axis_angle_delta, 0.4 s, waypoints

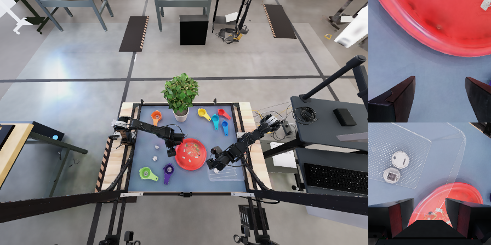R -181 -181 125, -12 34 -93, -35 87 36, 44. L -68 117 58, -25 -6 -97, -94 -24 26, 48. Camera -301 19 1035, 43 0 -90, 0 -100 0

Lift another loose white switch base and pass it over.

right position: 1.7 4.1 2.7; rotation: 0.81 -0.08 0.59 27.8; gripper: 5.2
left position: 2.7 4.8 0.2; rotation: 0.64 0.26 0.73 24.7; gripper: 4.9
